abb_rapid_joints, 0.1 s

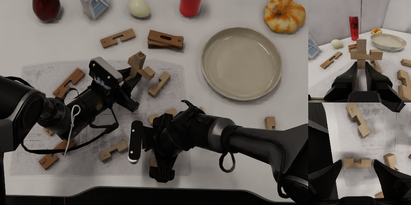R joints 55 114 -62 14 29 -46, 201 21 26, 1 25 -97, 100 -3 0, 84. L joints -24 122 -38 20 -61 -2, 387 84 55, 71 -60 -36, -64 -77 2, 19. Camera -1 26 859, 37 0 -93, 4 -100 1
T_ROB_R: MoveAbsJ [54.9,114.4,-61.8,13.6,29.3,-45.7], vmax, fine, tool0;
T_ROB_R: g_MoveTo 84.0;
T_ROB_L: MoveAbsJ [-24.4,122.3,-37.7,20.0,-61.1,-2.3], vmax, fine, tool0;
T_ROB_L: g_MoveTo 18.7;

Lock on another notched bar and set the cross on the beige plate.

T_ROB_R: MoveAbsJ [55.1,115.4,-62.0,13.9,28.5,-45.8], vmax, fine, tool0;
T_ROB_R: g_MoveTo 83.4;
T_ROB_L: g_MoveTo 5.6;
